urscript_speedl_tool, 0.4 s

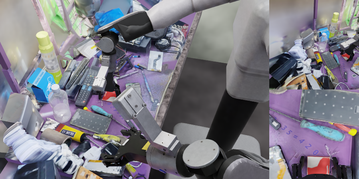R -118 803 686, -6 97 -25, -97 0 25, 70. L -49 528 302, -64 59 49, 60 -1 80, 70. Camera 818, 0 74 68, 100 1 0

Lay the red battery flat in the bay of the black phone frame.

speedl(in_tool([-0.002, 0.001, 0.009, 0.00, 0.00, 0.00]), a=5) # right
rq_move(0) # right
speedl(in_tool([0.000, 0.000, 0.000, 0.00, 0.00, 0.00]), a=5) # left
rq_move(0) # left
